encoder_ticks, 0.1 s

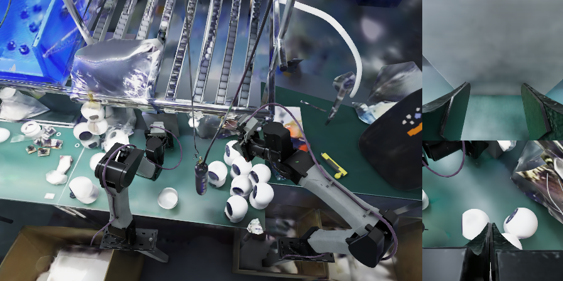R joints 42 77 71 -19 -12 -6, 288 -45 270, 53 74 -42, 81 -58 0, 0. L joints -14 115 37 69 -20 -2, 464 282 54, 98 10 -16, 9 -100 -2, 66. Camera -134 26 983, 53 2 -85, 5 -100 1
2523,2929,2854,1831,1916,1985,0,1884,3356,2464,2830,1823,2023,66

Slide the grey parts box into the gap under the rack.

2523,2929,2854,1831,1916,1985,0,1902,3375,2500,2829,1880,2029,65
